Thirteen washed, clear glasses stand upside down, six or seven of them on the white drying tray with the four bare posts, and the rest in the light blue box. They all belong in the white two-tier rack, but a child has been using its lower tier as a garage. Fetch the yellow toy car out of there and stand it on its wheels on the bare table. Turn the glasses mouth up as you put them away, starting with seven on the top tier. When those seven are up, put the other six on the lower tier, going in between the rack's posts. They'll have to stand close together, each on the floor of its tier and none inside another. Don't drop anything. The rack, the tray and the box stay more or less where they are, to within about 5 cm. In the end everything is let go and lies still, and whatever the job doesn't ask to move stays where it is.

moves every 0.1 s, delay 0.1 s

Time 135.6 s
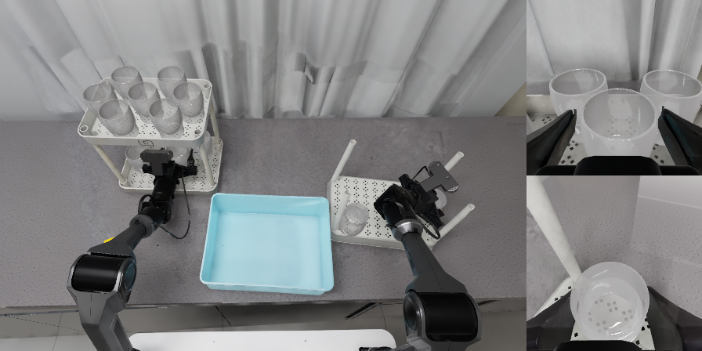C559 R615692345574561528536499407063 L433696392505522597600500495083

R495470501502499499490 L499506473493500500500
R488459505504498500490 L499501466497500499500
R471447511511495505490 L500491456503500496500
R457440514516493510490 L501483449507500494500
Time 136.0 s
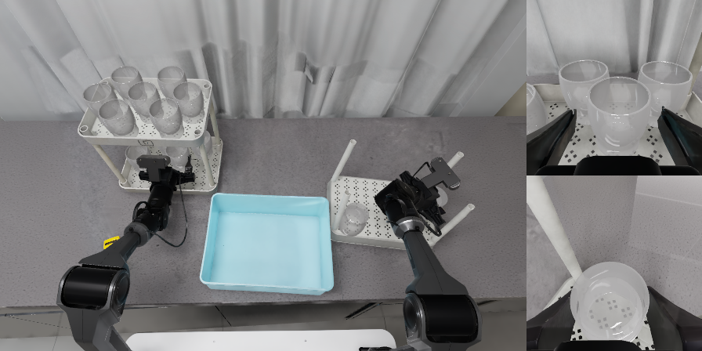C559 R612685346572563528536501407063 L432695382505525597600500495083

R443431514524491517490 L508474440509501486500
R434424514529489523490 L513469434510502480500
R428418511534488529490 L528464437509506470500
R424414509536488533490 L541462443509509463500
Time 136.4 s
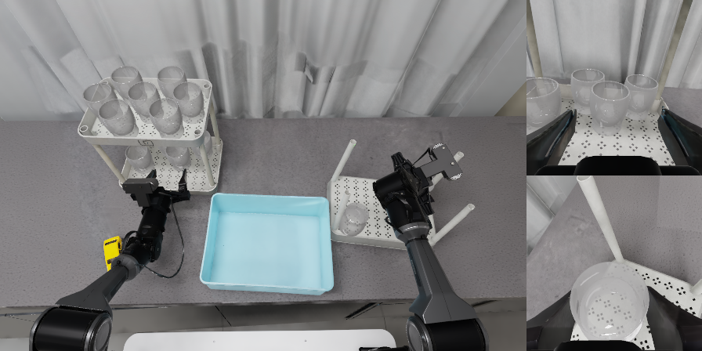C559 R591666349553570548537532413063 L436682362509510599598481493083

R418417508535487538490 L557461457505515458500
R413419507534487541490 L567461467502518456500
R404431512529485544490 L575465476497521455510
R397440517525483546490 L579467481494523455510
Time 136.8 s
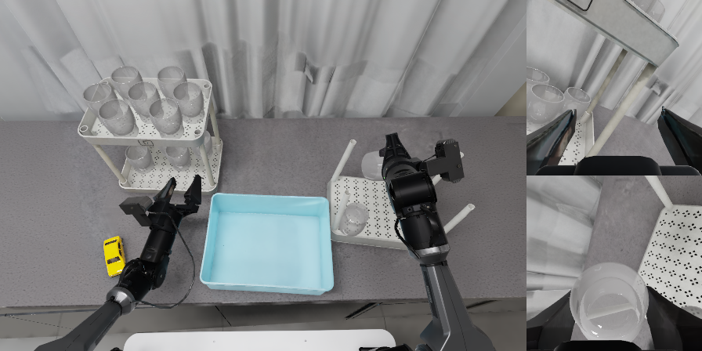C559 R562645349513569571517569430063 L461663348530492595569433472090

R395459520518482545490 L582468485491524454505
R393473524512482544490 L584470487489524453500
R402491524506485539490 L583479490486523456500
R410500522502487535490 L580488492485522459500
